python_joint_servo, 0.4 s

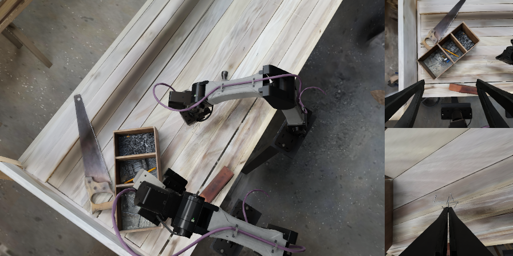R joints 28 117 85 -53 0 54, 355 -37 63, 8 5 -100, -43 -90 -8, 1. L joints 12 74 90 -78 6 11, 277 270 314, 48 -1 -88, -1 -100 0, 90. Camera 162 256 1169, 15 -22 -96, -84 -55 0
right.servo_j([0.493, 2.042, 1.490, -0.922, -0.005, 0.937])
right.gripper.move(0.001)
left.servo_j([0.210, 1.298, 1.577, -1.366, 0.107, 0.191])
left.gripper.move(0.090)

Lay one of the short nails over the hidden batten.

right.servo_j([0.365, 2.125, 1.631, -0.984, -0.008, 1.172])
right.gripper.move(0.000)
